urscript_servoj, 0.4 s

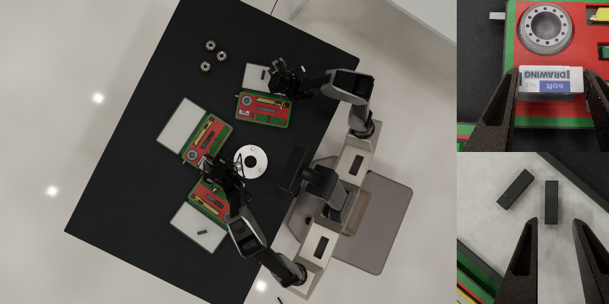R joints 5 85 -44 -7 -28 34, 369 -356 55, 50 -36 -78, -59 -81 0, 25. L joints -38 111 -69 -31 31 -5, 482 85 46, 79 -11 -60, -12 -99 2, 42. Camera 377 77 1464, 2 -5 -100, -90 -43 0
servoj([0.0936, 1.4862, -0.7763, -0.1299, -0.4939, 0.6020]) # right
rq_move(188) # right
servoj([-0.6708, 1.9436, -1.2032, -0.5448, 0.5480, -0.0890]) # left
rq_move(144) # left

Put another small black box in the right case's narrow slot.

servoj([0.0678, 1.5241, -0.7758, -0.1716, -0.4704, 0.5851]) # right
rq_move(191) # right
servoj([-0.6712, 1.9403, -1.2228, -0.5013, 0.5502, -0.0956]) # left
rq_move(255) # left
